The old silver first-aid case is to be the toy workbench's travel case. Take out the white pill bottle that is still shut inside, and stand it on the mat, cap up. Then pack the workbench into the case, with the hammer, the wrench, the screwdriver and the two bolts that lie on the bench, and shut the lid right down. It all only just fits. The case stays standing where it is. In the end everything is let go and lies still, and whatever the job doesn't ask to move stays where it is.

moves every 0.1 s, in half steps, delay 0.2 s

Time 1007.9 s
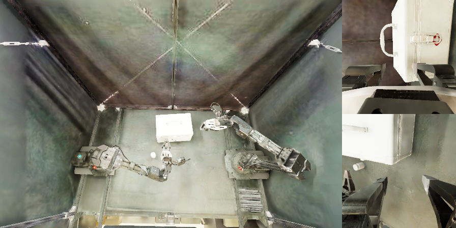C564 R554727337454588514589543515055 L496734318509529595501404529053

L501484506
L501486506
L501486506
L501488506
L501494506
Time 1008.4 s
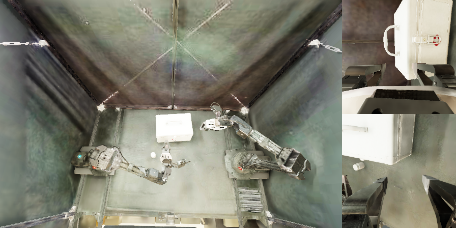C564 R554727337454588514589543515055 L496732316509530595500405530053

L501498503
hold
hold
hold
hold
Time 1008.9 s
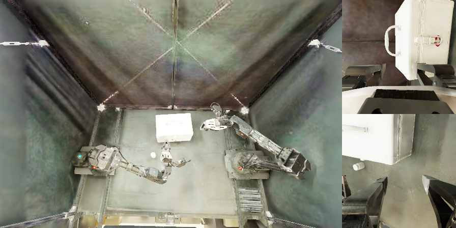C564 R554727337454588514589543515055 L496731317509530595499405531053

hold
hold
hold
hold
hold
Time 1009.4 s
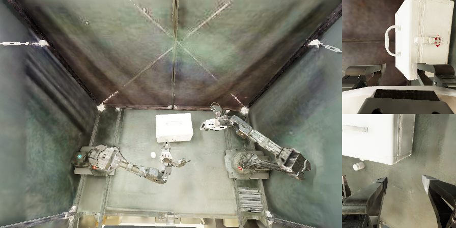C564 R554727337454588514589543515055 L496731317509530595499405531053

hold
hold
hold
hold
hold
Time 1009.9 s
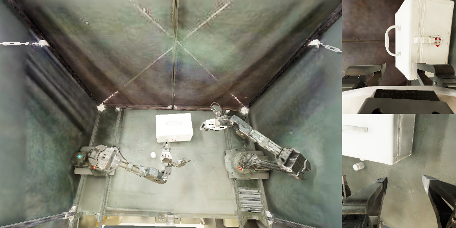C564 R554727337454588514589544515055 L496731317509530595499405531053

done
